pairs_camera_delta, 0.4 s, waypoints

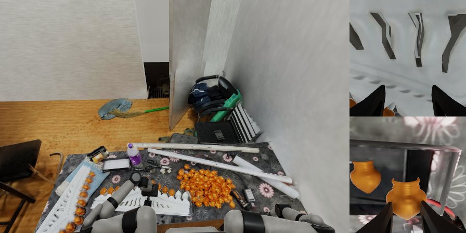R 535 628 986, 0 69 73, -100 -3 3, 29. L -153 513 1093, 0 69 73, -100 -3 3, 48. Camera 1213, 1 -69 -73

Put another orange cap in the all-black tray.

R: position x=+5 y=+7 z=+3 rotation rx=+0.2 ry=-0.4 rz=+0.2 grip=-7 | L: position x=-2 y=+2 z=+1 rotation rx=-0.1 ry=-1.0 rz=+0.0 grip=-1
